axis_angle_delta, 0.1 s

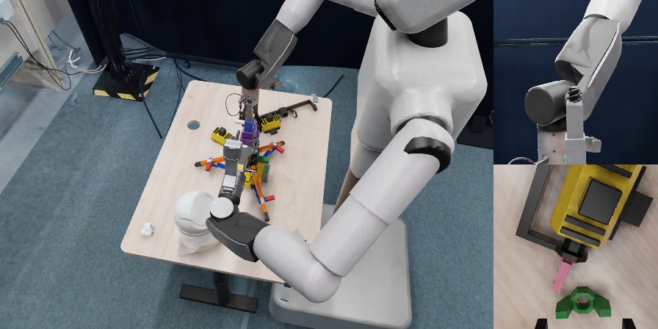R 384 -242 62, 1 0 -100, -83 56 -1, 57. L 357 -28 265, -1 -100 0, -100 1 -1, 40. Camera 214 696 1121, 11 -59 -80, -98 -19 0

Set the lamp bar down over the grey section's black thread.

right position: 0.0 -0.5 1.8; rotation: 0.05 0.02 -1.00 8.6; gripper: 3.5
left rotation: 0.10 0.25 -0.96 0.1; gripper: 4.0
